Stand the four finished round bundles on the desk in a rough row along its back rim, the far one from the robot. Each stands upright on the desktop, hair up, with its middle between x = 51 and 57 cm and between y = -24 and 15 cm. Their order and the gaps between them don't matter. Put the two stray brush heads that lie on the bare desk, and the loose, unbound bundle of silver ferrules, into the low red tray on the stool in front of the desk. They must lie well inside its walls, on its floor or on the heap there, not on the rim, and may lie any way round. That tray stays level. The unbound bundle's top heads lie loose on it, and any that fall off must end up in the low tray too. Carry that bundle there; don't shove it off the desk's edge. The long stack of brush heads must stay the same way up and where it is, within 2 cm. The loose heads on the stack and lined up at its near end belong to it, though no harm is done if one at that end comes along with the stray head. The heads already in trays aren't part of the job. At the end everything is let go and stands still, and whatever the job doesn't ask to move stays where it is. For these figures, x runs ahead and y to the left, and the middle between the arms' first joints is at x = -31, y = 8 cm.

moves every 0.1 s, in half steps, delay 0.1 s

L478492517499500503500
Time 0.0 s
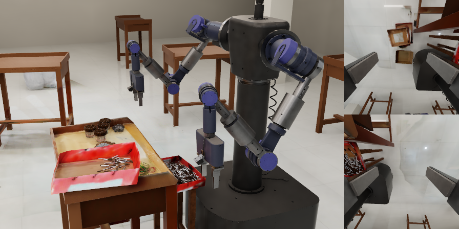C520 R452685806504600501463501593090e501668834 L539683580503600499463502593089e591669597

R500498496 L461490536500500504500
R500498496 L431484557500500509500
L414480571499500510500
L406482581498502513470
L406488581498502513470
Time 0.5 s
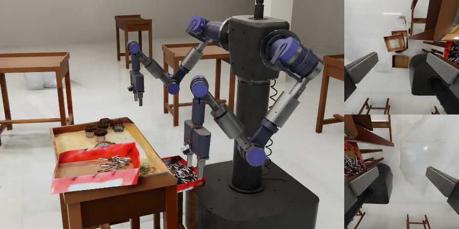C520 R452685806504600501463501593090e501668834 L523678592494600497463500593081e582666604

L407496580497500511486
L407500580496500509500
L408506582496500509500
L409512583496500509500
L428514568498500508500
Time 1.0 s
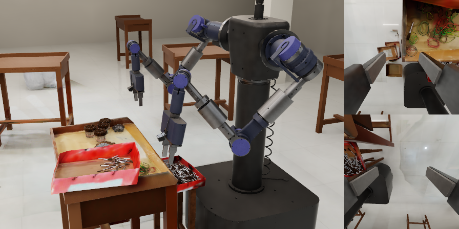C520 R452685806504600501463501593090e501668834 L497677612483598494464500593060e570662616

L445512554498500505500
L475510528e491494505
L498508508e498498492
L505508502
L504506503
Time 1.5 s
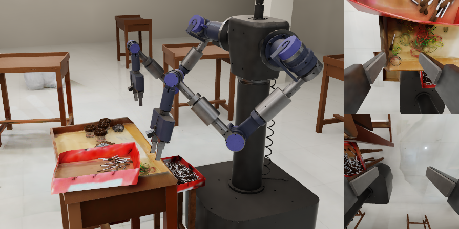C520 R452685806504600501463501593090e501668834 L487678621479597492464500593060e567660620

L505506502
L506506503
L504504503
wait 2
L490512490498500505460
L478522478495500512460
L468536460492500518472
L459544452491500521490
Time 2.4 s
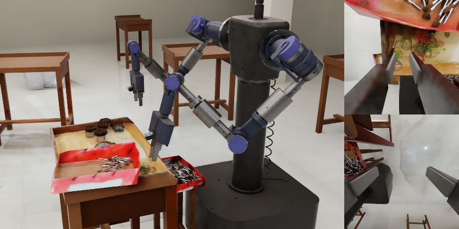C520 R452685806504600501463501593090e501668834 L484681618473596491463499593021e570662618

L467538459492500518495
L475528468494500515500
L488518484497500506500
L499506494
hold
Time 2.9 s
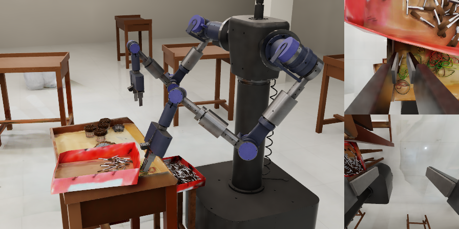C520 R452685806504600501463501593090e501668834 L477688610461591486463499593014e579667613

hold
L504516500495500512500
L510534501490500524500
L513546502493500516500
L507546501
L502532499
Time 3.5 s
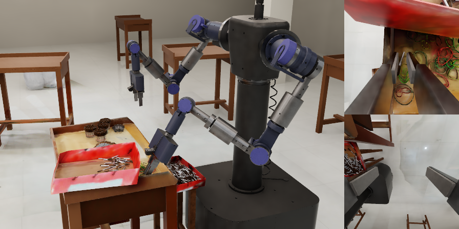C520 R452685806504600501463501593090e501668834 L478695610452586482464500593014e590672613

L500524500
L500514500
hold
hold
hold
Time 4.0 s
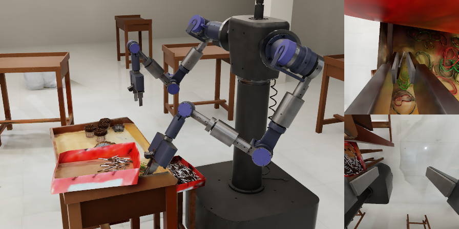C520 R452685806504600501463501593090e501668834 L478698610451585481464500593014e592672613

L502502499502500499494
L502502499502500499494
hold
hold
hold
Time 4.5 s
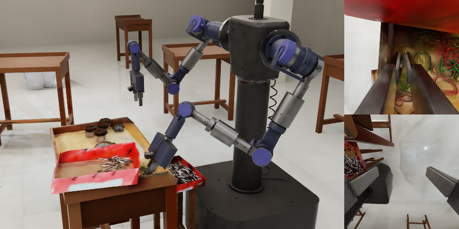C520 R452685806504600501463501593090e501668834 L478698610451585481464500593008e592672613

hold
L501502502499500498492
L501502502499500498492
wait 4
L506502506
L509502511
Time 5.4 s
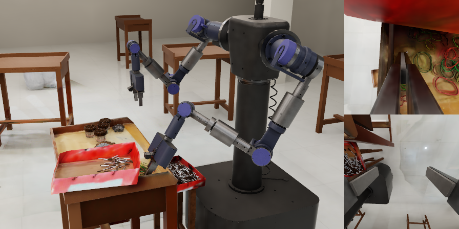C520 R452685806504600501463501593090e501668834 L478698610452585481464500593000e592672613

L511502515
L511502515
L509492511
L506484506
L511480508505508484521
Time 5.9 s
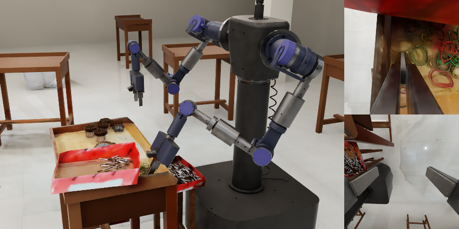C520 R452685806504600501463501593090e501668834 L481698612453586481463500593000e591672614

L518478508511514466521
L520472507515518457510
L523472508516520452500
L510480506510510474500
L499488503504502495500
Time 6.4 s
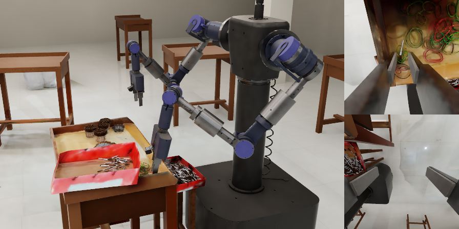C520 R452685806504600501463501593090e501668834 L486693615481598495477500597021e574664613

hold
hold
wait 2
L498512497497508499495
L496522493497518499495
L498526492500512500500
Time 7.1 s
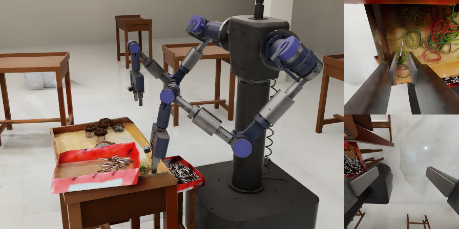C520 R452685806504600501463501593090e501668834 L485693615482598497481500598017e572663612

L500526496
L502524499
L503522501
L500512500
hold
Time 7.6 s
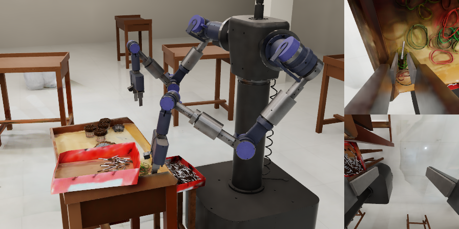C520 R452685806504600501463501593090e501668834 L485699615482598498484499599016e575664611

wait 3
L500502500
L500504500
L500504500
hold
L500504500
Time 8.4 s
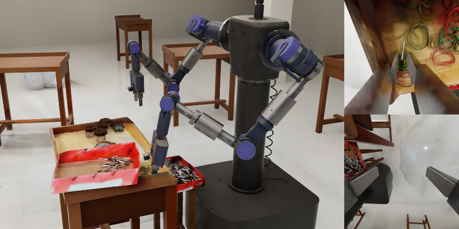C520 R452685806504600501463501593090e501668834 L485700614481598498485500599016e575664611

L500500500
L500500500
L500500500
L503498501
L503498501
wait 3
L500500500500500500483
L500500500500500500483
L501500502500500500494
L500500500500500500494
L502500499500500500494
L500500500
L500480500
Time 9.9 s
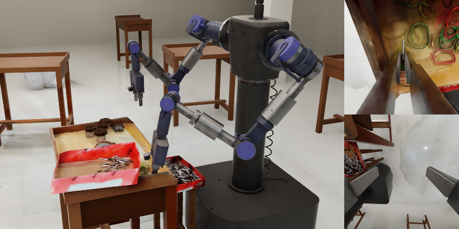C520 R452685806504600501463501593090e501668834 L486700614482598497485500599007e575664611

L500458500
L495454540500506500494
L490458579500514500494
L489478612500520500494
L489494623500520500494
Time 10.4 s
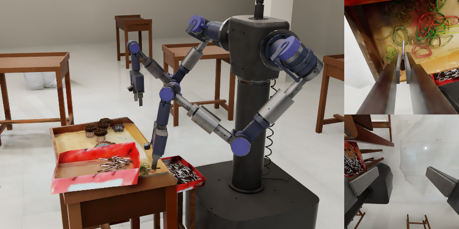C520 R452685806504600501463501593090e501668834 L485692625482598498492500600007e571662616

L488498629500520500494
L487498627501522502494
L494498627501522502494e480486539
L503500627500522500494e480484534
L523500622500522500494
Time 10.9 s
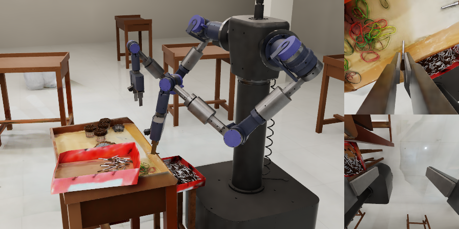C520 R452685806504600501463501593090e501668834 L483691658482598502511500599007e566660629

L542502619500522500494
L564506609500520500494e516508525
L580510597500518500494e523514512
L579540579500520500494
L572568570502520499494
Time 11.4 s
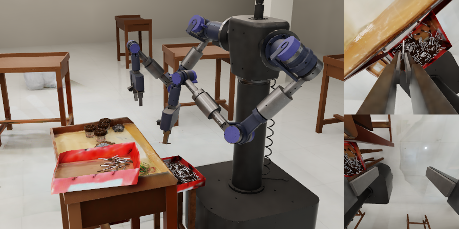C520 R452685806504600501463501593090e501668834 L497693687482598505529500596007e569661636

L553598548501518497494e542526476
L535616529499516498494e533520461
L518624511498514501494
L513626507500512500494
L512622505500512500494
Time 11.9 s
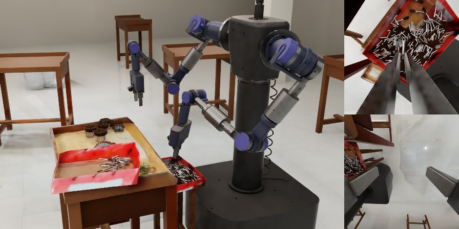C520 R452685806504600501463501593090e501668834 L506720697483598508543500590007e579667633

L509616504500510500494
L505584502e503502485
L504556500e494498485
L502526499
L499506498
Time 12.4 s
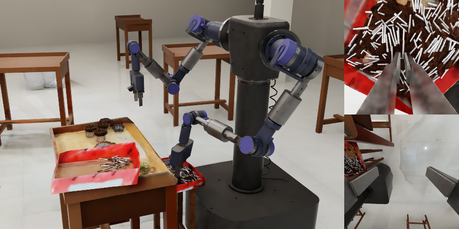C520 R452685806504600501463501593090e501668834 L508743698484598509549500587007e583669629

hold
hold
L500500500500500500518
L500498500500500500518
L500498500500500500508
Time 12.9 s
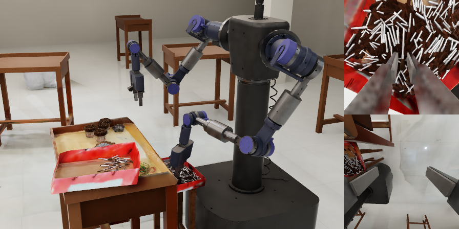C520 R452685806504600501463501593090e501668834 L508743698484598509549500587020e583669629

hold
hold
hold
R502498471498490501500 L501472497
R504496442497482502500 L501444497
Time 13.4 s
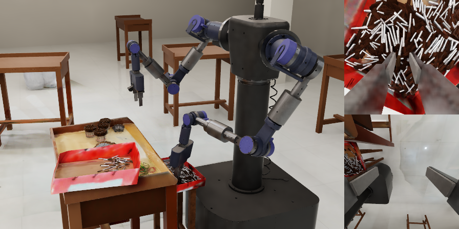C520 R452684805504600501462501592090e501668833 L509742697484598509549500587024e583669629

R505492407497470502500 L509418472499492498500
R508488383495462503500 L520404445498482497500
R507488374493460504500 L524406429499478494500
R507492374493462504500 L526410423499478494500e502500462
R509496373493462504460 L524418413498478497540e502498460
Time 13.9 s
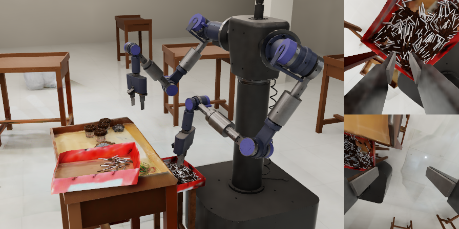C520 R453683779502600497436503577090e498666820 L513720686487599506537499593024e583669623

R509496373496460505460e484482443 L521424408498478497540
R509500373496460505460e485480444 L520432401499478494540
R507504374493460504474 L518436398499478494527
R509508373493460504486 L516438394498478497513
R508510376495462503495 L515442393498480497500
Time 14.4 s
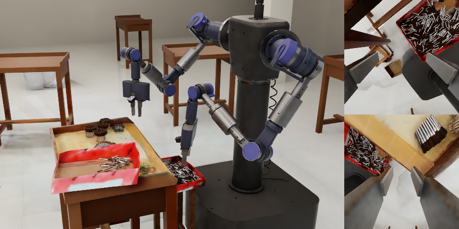C520 R455683746500600492413504549031e495661804 L519702661491600502518500598088e584669613

R508512376495462503500 L517444392500480496500
R510512375493460504500 L517442392500480496500e503498477
R510512375493460504500 L513454413498484497500e500498488
R510512375495462503500 L509466435499486498500
R510510375495462503500 L505482468499492498500
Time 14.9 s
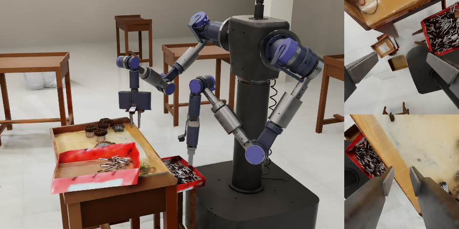C520 R457687714501599487401503514028e494654788 L523688635494600500500500600089e585668606

R510510375493462504500 L501494490
R507508398496470505500
R506506421497476504500
R503502461498488501500
R503498489
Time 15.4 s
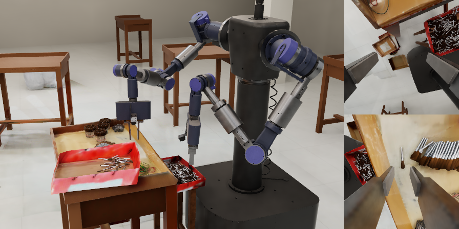C520 R459690688502599484401500486028e494644774 L523686632494600499498501600089e584667605

hold
hold
hold
R499524503510496501492
R498546505518492504492
R500548504515494503500
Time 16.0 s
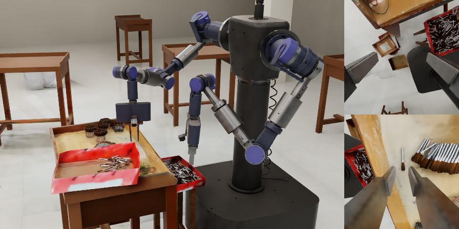C520 R459693688502599488401500484023e494642772 L523686632494600499498501600089e584667605

R499542503508498502500
R498522501
R500506500
hold
hold
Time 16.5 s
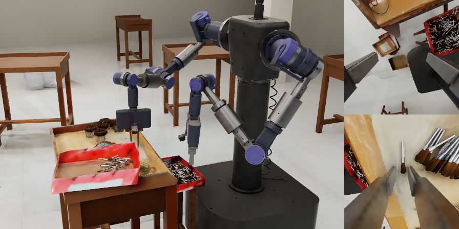C520 R459700688501600493402500482021e494641770 L523686632494600499498501600089e584667605

R500502500
R500504500
R500504500
hold
hold
hold
R500498500
R501496502
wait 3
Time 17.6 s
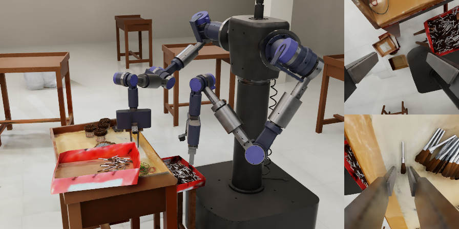C520 R459700688501600493402500482021e495641770 L523686632494600499498501600089e584667605

R500500500500500500479
R500500500500500500479
R500500500500500500493
R500500500500500500493
R500500500500500500493
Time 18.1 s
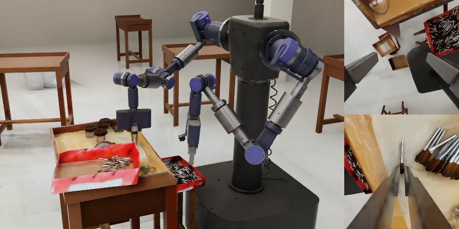C520 R459700688501600493402500482008e495642770 L523686632494600499498500600089e584667605

hold
R500480500
R500460500
R534456511500510500493
R567460522500520500493
R596482531500524500493
R610500537500528500493
